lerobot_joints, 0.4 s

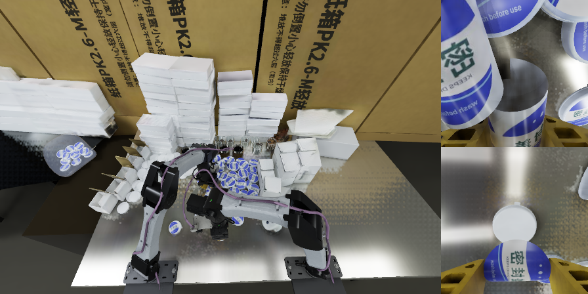R joints 70 114 92 -69 1 -25, 132 40 81, 1 -2 -100, 100 8 1, 48. L joints -28 129 102 -70 13 -8, 339 87 29, -21 -14 -97, -30 -93 20, 33. Camera -95 18 826, 66 1 -75, -2 -100 -3
{"right_j1.pos": 69.6, "right_j2.pos": 114.1, "right_j3.pos": 92.1, "right_j4.pos": -68.6, "right_j5.pos": 0.6, "right_j6.pos": -25.1, "right_grip.pos": 51, "left_j1.pos": -28.1, "left_j2.pos": 129.5, "left_j3.pos": 102.4, "left_j4.pos": -70.0, "left_j5.pos": 12.8, "left_j6.pos": -8.5, "left_grip.pos": 35}

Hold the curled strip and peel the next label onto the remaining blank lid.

{"right_j1.pos": 69.4, "right_j2.pos": 114.1, "right_j3.pos": 91.5, "right_j4.pos": -68.5, "right_j5.pos": 0.5, "right_j6.pos": -25.4, "right_grip.pos": 44, "left_j1.pos": -28.1, "left_j2.pos": 129.5, "left_j3.pos": 102.4, "left_j4.pos": -70.0, "left_j5.pos": 12.8, "left_j6.pos": -8.5, "left_grip.pos": 29}
